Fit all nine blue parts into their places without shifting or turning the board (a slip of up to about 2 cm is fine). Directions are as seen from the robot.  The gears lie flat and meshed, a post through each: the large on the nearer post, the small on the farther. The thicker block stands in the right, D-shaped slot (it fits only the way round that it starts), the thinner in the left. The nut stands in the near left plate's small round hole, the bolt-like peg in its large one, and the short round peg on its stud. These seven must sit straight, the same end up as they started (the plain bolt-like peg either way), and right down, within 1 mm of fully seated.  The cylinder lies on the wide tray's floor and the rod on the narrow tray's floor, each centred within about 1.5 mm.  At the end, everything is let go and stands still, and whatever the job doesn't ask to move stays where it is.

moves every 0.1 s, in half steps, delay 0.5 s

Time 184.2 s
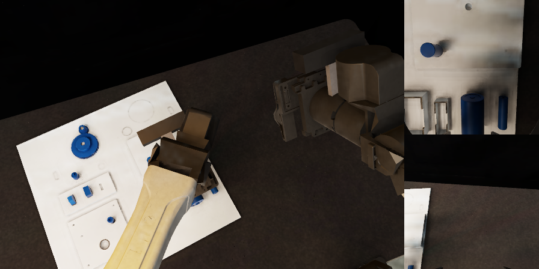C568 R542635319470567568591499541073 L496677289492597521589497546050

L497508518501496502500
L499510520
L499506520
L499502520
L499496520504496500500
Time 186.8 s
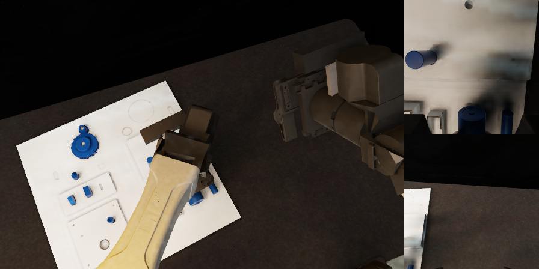C568 R542635319470567568591499541073 L496682291491598518588500548030

L449480442484510494490
L453484445484510494490
L460480449486510493490
L471476455490510492490
L474482460491508494490
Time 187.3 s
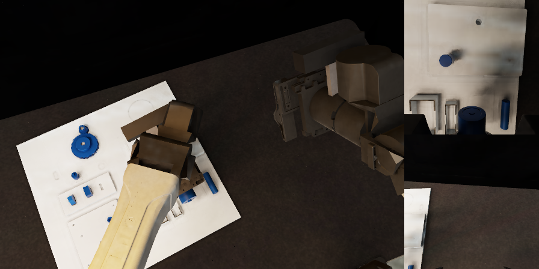C568 R542635319470567568591499541073 L490670289495597523587493549030

L477490465490506495490
L488494470492506495490
L497504473490506495490
L502510477490506495490
L505516478490506495490
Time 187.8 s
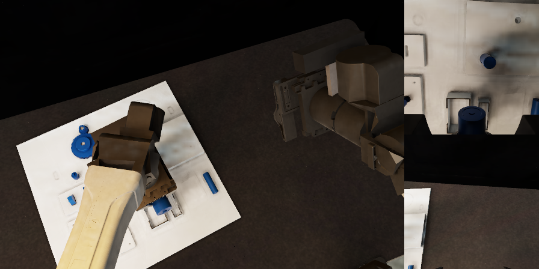C568 R542635319470567568591499541073 L478670284496599514587497549030

L504522481488506496490
L504524481488506496490
L504526481488506496490
L505524482488504496490
L505520482489504498490
